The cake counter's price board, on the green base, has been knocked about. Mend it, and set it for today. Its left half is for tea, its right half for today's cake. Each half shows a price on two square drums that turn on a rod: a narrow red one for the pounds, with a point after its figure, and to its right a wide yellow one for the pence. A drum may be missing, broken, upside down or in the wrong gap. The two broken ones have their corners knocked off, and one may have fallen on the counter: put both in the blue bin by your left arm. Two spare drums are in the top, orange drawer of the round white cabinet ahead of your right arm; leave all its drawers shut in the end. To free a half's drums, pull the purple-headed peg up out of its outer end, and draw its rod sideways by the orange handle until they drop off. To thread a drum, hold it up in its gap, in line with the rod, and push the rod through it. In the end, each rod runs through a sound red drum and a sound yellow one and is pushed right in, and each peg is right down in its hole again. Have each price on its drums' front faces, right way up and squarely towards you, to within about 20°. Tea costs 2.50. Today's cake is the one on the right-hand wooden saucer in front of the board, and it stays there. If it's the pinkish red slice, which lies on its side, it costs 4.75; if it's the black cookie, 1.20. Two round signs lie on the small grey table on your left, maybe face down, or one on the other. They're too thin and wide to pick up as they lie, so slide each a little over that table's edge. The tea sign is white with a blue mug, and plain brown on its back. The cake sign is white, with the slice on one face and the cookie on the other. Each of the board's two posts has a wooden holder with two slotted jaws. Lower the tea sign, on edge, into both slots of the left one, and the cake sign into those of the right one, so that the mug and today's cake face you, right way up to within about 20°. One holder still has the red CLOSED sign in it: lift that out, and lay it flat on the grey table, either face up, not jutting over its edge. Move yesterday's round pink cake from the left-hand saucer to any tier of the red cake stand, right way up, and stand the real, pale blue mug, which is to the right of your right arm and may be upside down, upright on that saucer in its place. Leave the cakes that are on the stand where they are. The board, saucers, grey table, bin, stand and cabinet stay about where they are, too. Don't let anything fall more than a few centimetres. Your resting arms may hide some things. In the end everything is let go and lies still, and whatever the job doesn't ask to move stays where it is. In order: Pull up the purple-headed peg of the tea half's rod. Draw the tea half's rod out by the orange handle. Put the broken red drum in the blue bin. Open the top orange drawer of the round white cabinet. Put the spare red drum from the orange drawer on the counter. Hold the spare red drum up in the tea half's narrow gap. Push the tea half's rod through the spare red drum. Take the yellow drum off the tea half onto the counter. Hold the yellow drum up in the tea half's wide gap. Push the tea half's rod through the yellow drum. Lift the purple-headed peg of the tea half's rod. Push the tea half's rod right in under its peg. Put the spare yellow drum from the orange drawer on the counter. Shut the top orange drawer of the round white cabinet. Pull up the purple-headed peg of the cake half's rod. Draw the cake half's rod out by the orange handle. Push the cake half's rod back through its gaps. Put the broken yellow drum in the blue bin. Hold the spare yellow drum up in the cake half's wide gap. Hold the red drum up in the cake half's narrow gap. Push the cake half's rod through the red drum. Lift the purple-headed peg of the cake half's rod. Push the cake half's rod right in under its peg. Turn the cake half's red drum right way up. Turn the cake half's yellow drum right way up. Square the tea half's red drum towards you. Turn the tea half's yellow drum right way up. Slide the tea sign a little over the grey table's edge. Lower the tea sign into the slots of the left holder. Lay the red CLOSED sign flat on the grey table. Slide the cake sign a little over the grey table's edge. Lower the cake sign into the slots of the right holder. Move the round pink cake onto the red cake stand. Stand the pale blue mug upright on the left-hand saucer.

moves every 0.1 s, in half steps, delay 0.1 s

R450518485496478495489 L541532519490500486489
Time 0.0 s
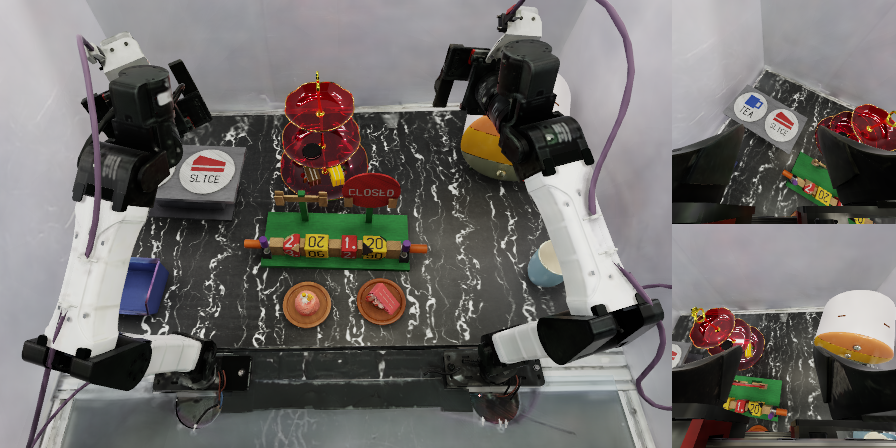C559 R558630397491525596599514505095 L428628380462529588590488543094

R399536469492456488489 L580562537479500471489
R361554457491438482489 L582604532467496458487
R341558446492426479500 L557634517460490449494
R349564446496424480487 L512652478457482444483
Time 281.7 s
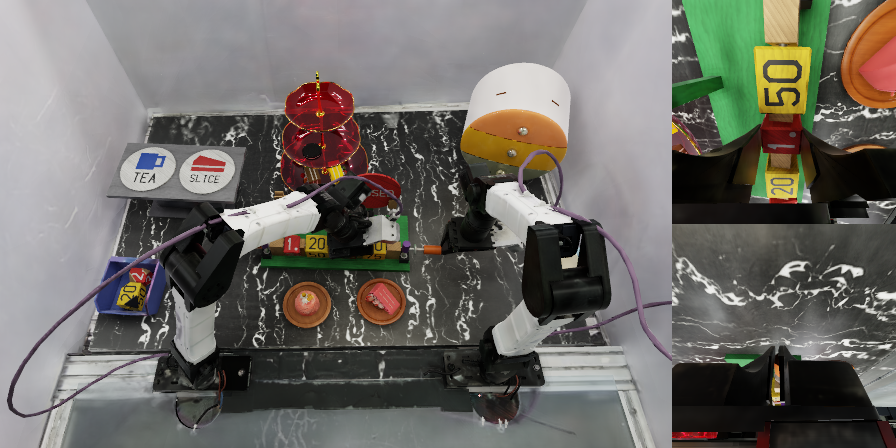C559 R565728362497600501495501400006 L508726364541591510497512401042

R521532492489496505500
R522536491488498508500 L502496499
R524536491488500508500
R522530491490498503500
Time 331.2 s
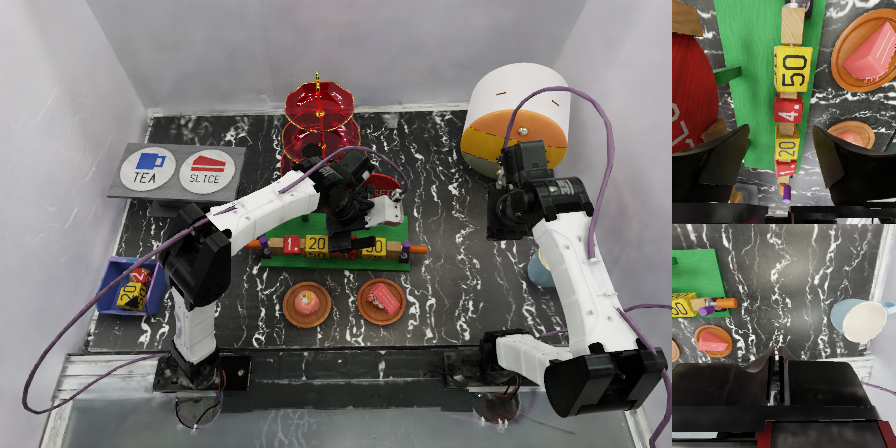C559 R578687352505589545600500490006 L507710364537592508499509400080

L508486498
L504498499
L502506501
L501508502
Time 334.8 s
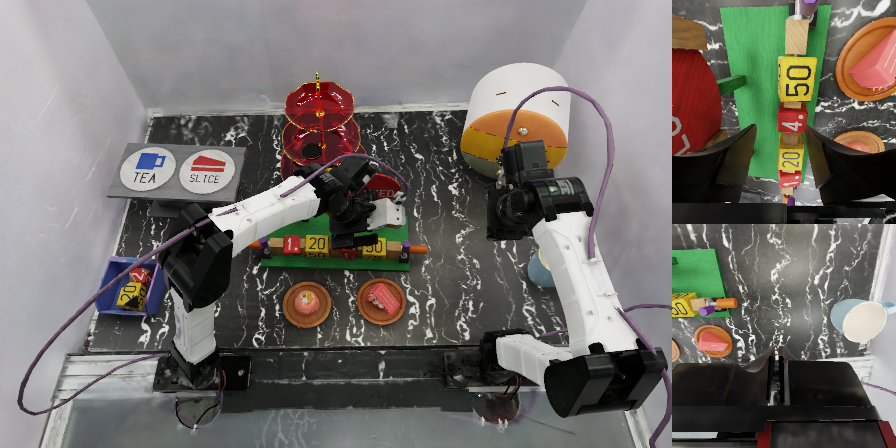C559 R578687352505589545600500490006 L510714366541590511498513401061

L494504514507502504500
L494504514507502504500
L493502512507502504500
L495504510
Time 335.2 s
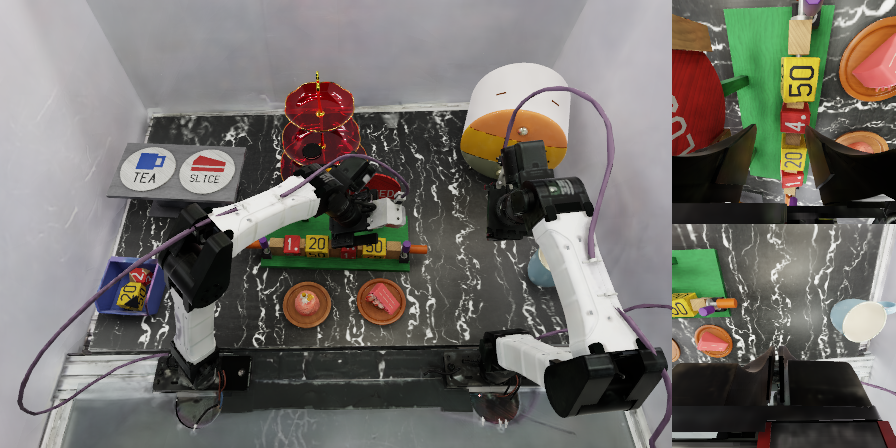C559 R578687352505589545600500490006 L510714367541590513498515401061

L495504506
L497502503
hold
hold
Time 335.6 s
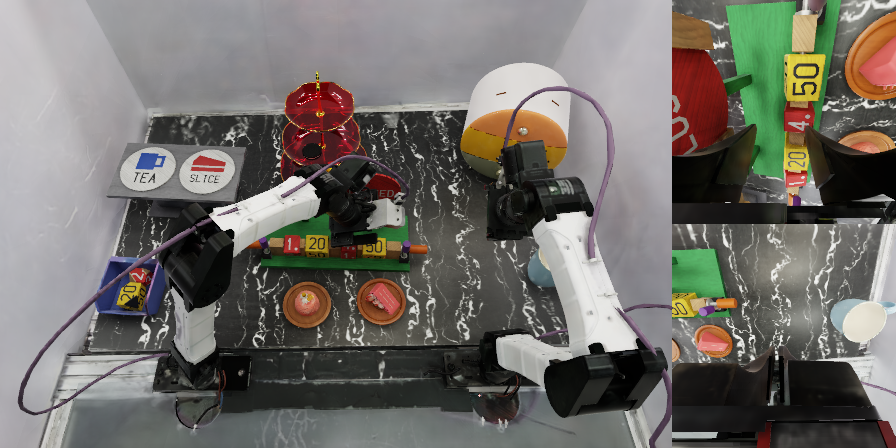C559 R578687352505589545600500490006 L509714368539591514497516401061

hold
L498514499
L498530499
L498540499498498499500
L500538500
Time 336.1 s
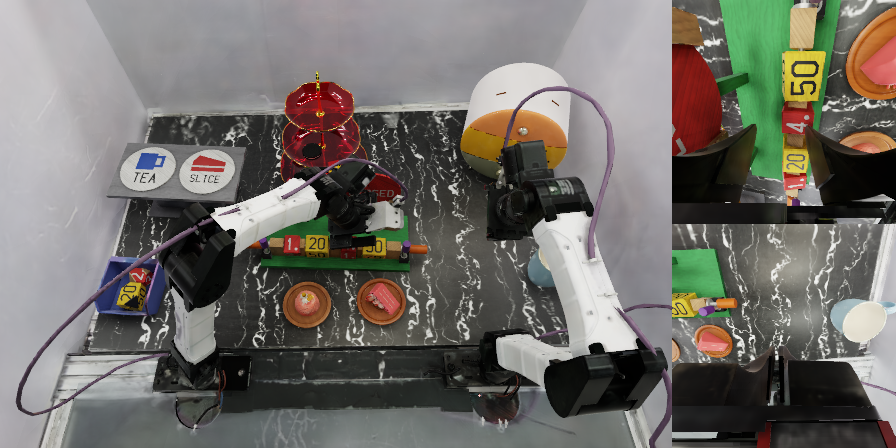C559 R578687352505589545600500490006 L508718367538592513497515401061

L505532503497498497500
L507530504497498497500
L509524504497498497500
L509520502494498495500
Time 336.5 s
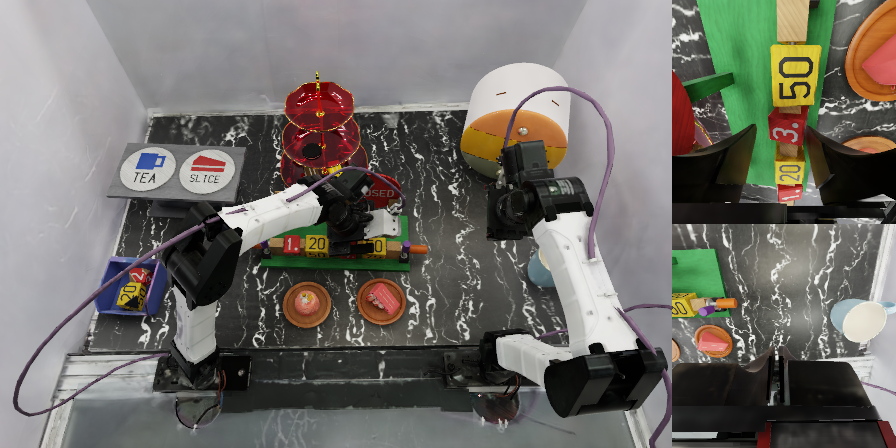C559 R578687352505589545600500490006 L507724366537592510496512401061

L508518500494498495500
L510518497492498494500
L508514498492498494500
L510508497494498493500
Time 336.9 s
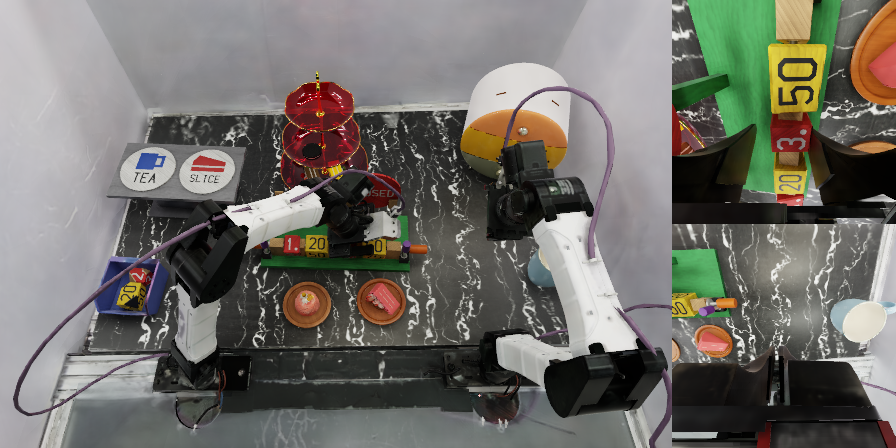C559 R578687352505589545600500490006 L507727366537592509497511401061

L509500495496498495500
L509498495496500495500
L510494483496500495519
L510490470496500495519
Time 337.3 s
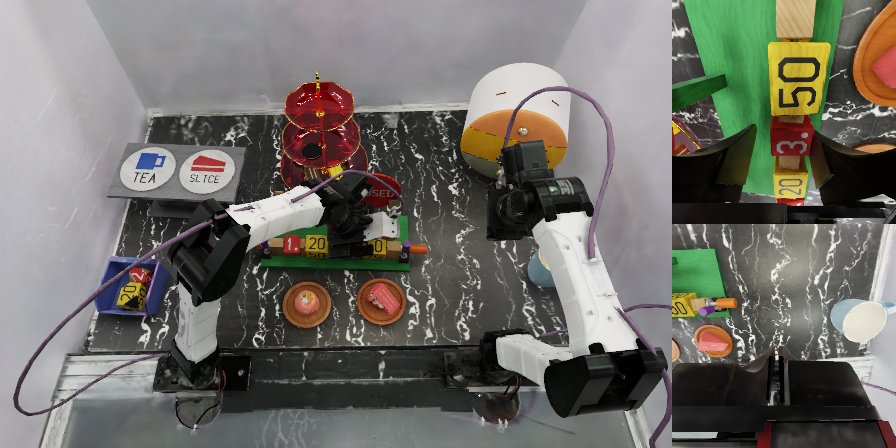C559 R578687352505589545600500490006 L507727366537592509497511401065

L508456471496500495514
L510414476496498495500
L513372486500498492500
L516342491502498491500
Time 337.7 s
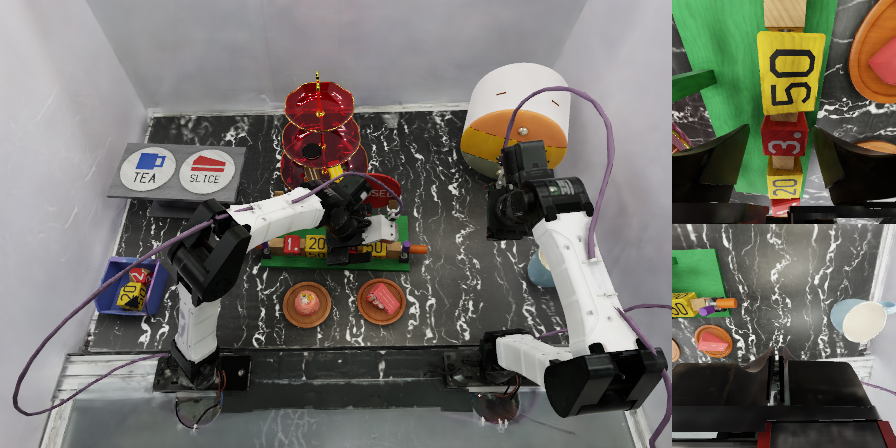C559 R578687352505589545600500490006 L506727365535593507497508400079

L511368486502500491500
L502410479
L492454471494500500500
L494470473494500500500
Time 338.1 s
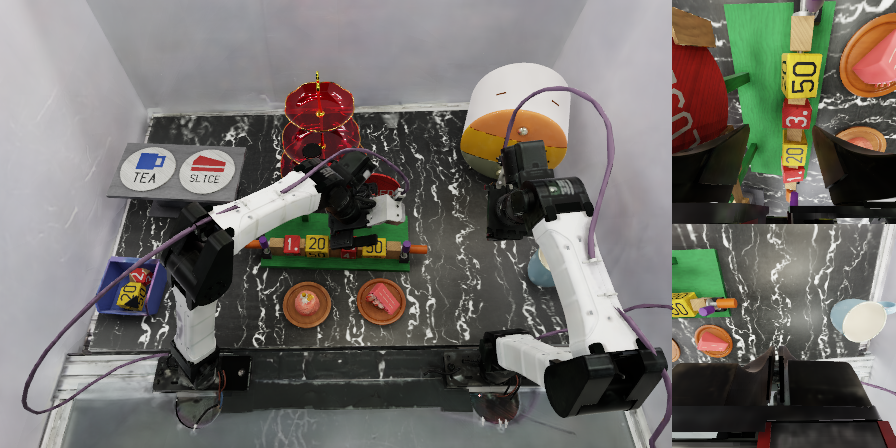C559 R578687352505589545600500490006 L508713366538592509498511401079

L500468479
L505466482
L506466486498500494500
L509468489500500494500
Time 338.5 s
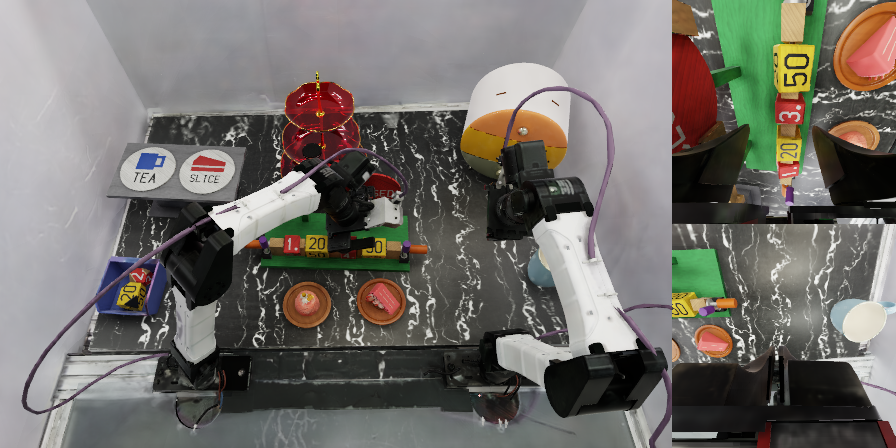C559 R578687352505589545600500490006 L507712364536593507498508400079

L509474495500500494500
L504488499
L500502500
L498508501
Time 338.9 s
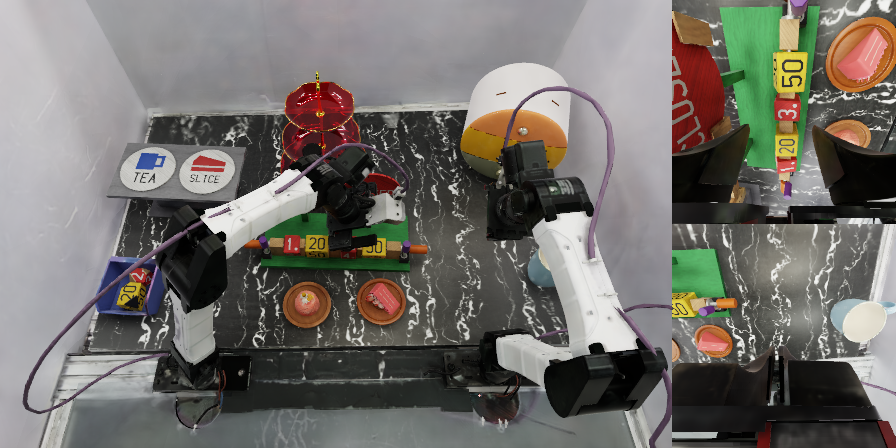C559 R578687352505589545600500490006 L508708364540592507498509400079

L499508502
L499508502
L499508502
L500508500
L500508500
L500508500
L500508500
L500508500
L500508500
L499508502
L500508500
L500506500
L500506500
L499506502
L499506502
L500506500
L500506500
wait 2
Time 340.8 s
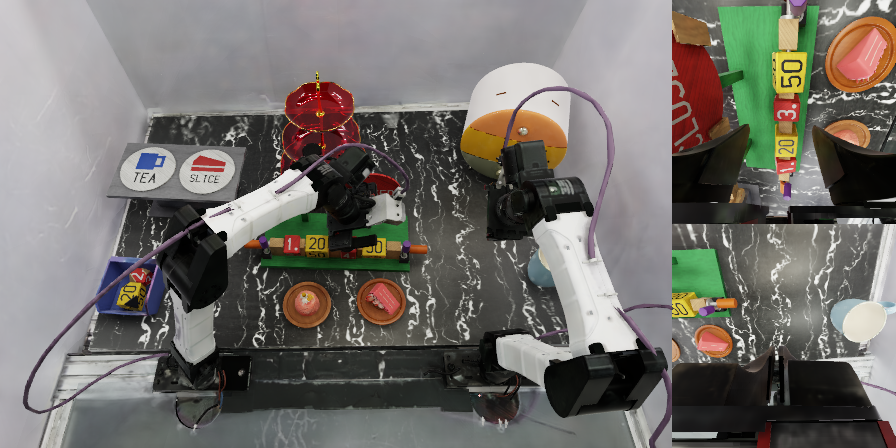C559 R578687352505589545600500490006 L508708363539592507498509400079

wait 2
L519504494510500499494
L537506491518500499494
L551508489525500499489
L560500491530498497492
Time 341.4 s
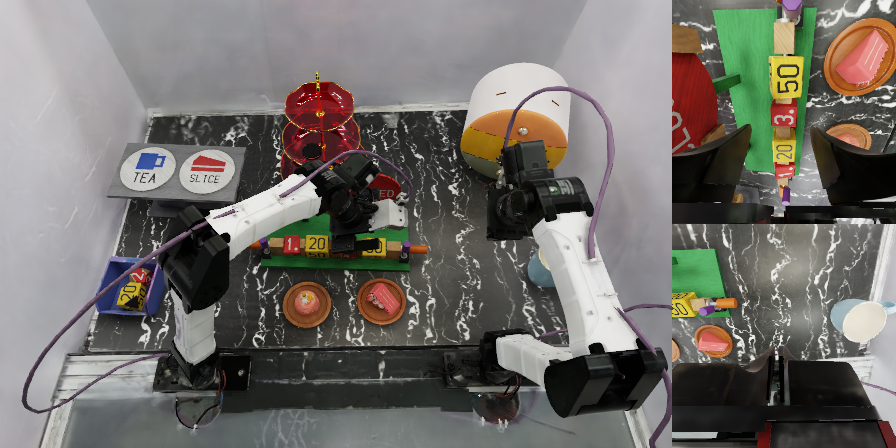C559 R578687352505589545600500490006 L512711360539592509495512401072

L555498503532494497494
L545498512532492497500
L528496517526490497500
L522500519522490498500
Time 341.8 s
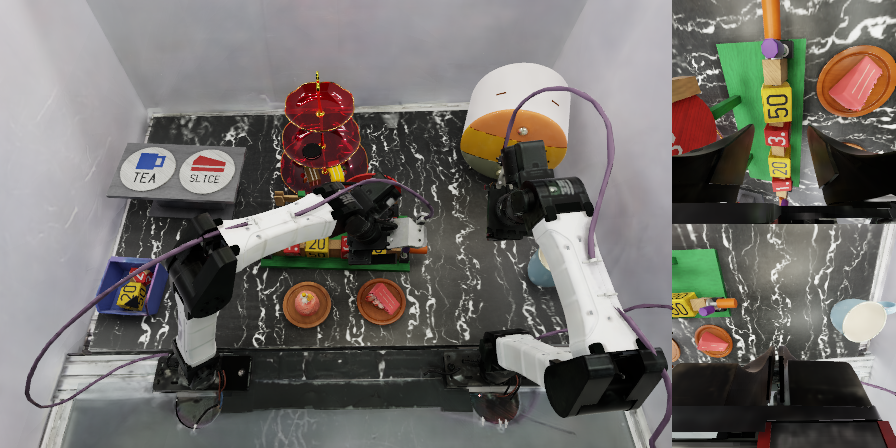C559 R578687352505589545600500490006 L520713358540590519493524403067

L518504518518490499500
L519504515516492499500
L512502513514492498500
L507504510510494499500
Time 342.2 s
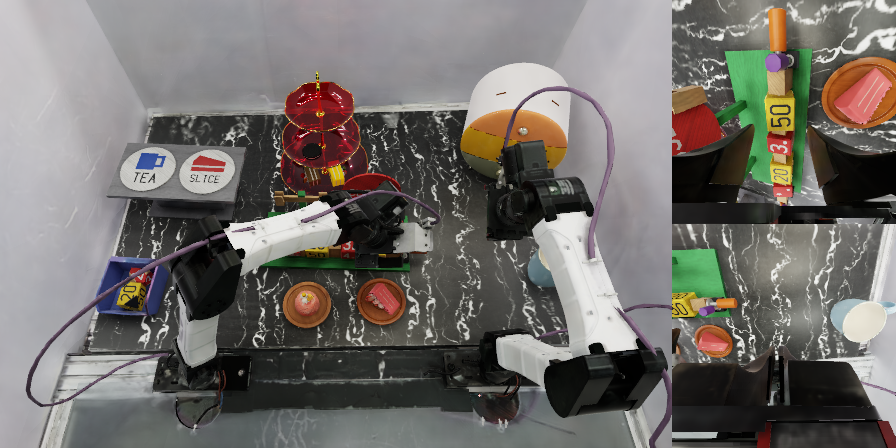C559 R578687352505589545600500490006 L523714358540588524494529404067

L501506512508494498500
L502508514508494498500
L502510514506494498500
L501504512506494498500
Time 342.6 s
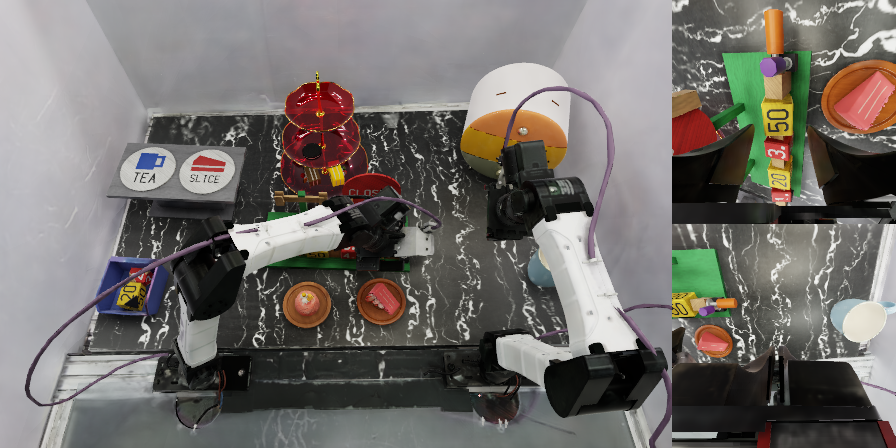C559 R578687352505589545600500490006 L523717358540588525494530405067

L502498514506494498500
L501494512506494498500
L501492512506494498500
L501492510506494498500
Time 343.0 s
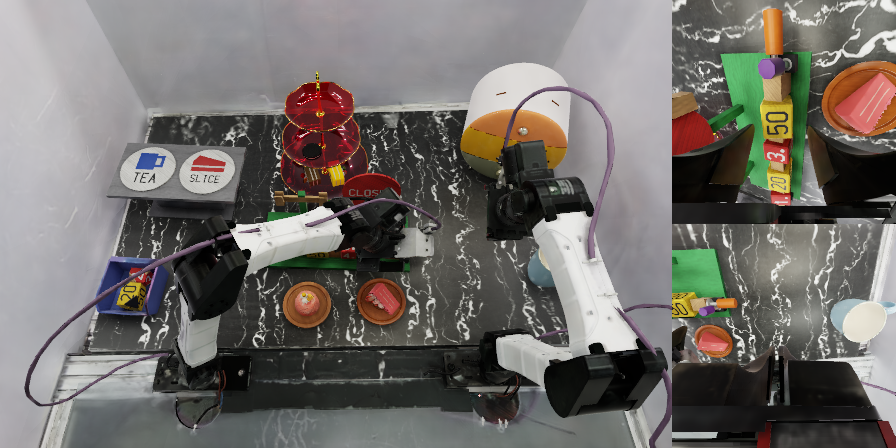C559 R578687352505589545600500490006 L523717358540588525494530405067

L499494511506494500500
L498494509506494500500
L498494507
L501496504
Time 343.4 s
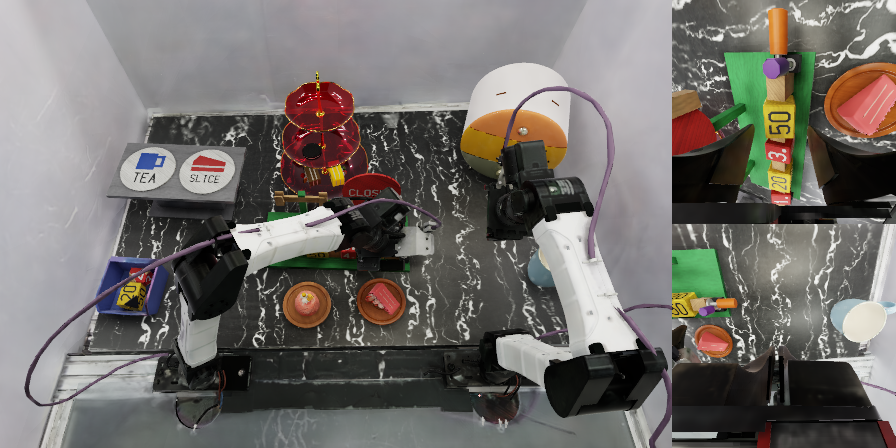C559 R578687352505589545600500490006 L523717359540588527496531405067

hold
hold
hold
hold
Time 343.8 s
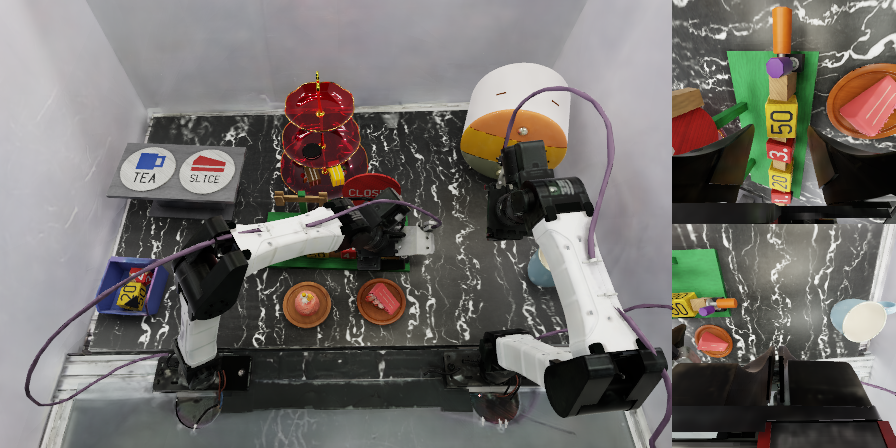C559 R578687352505589545600500490006 L523717360540587529497532405067

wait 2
L500512506
L501528510
L500542515
L498554515
L497552518
L497544520
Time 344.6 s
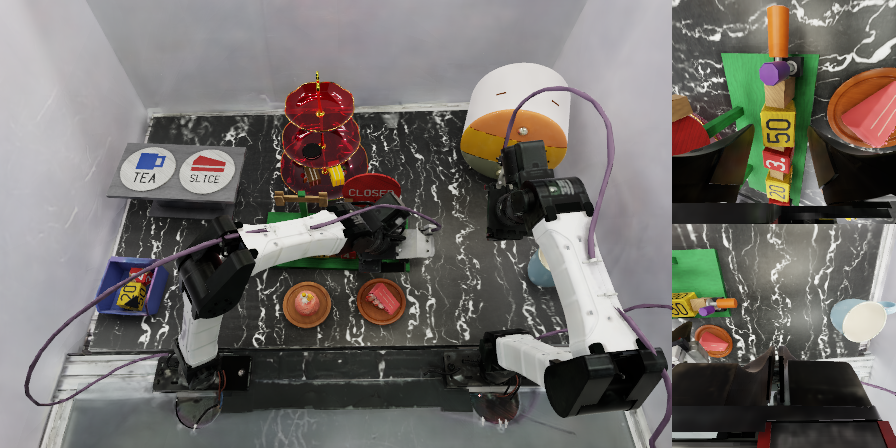C559 R578687352505589545600500490006 L524723360539587529497532405067

L497526520
L496514516
L495508512
L494506508
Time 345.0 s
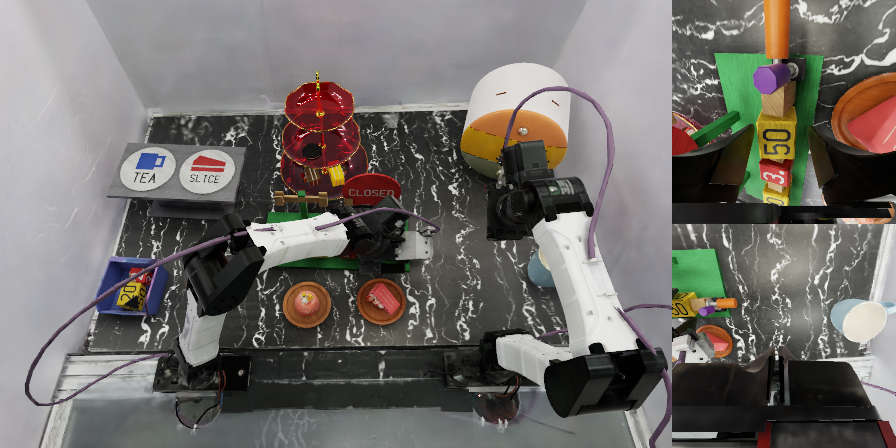C559 R578687352505589545600500490006 L524725362540587529498533406067

L492508507498504501494
L492508507498504501494
L493508504498504501488
L498504501498504501488
